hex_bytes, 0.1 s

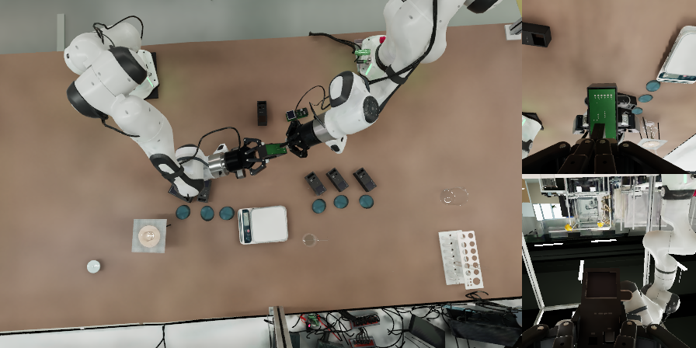R 41 1257 219, 93 -30 20, -21 -1 98, 41. L 82 1208 230, -61 78 -13, 22 0 -98, 0. Camera 1525, 0 99 11, 100 0 0

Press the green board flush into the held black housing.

800800800800800800FCB7FB8007FC800800800FFD
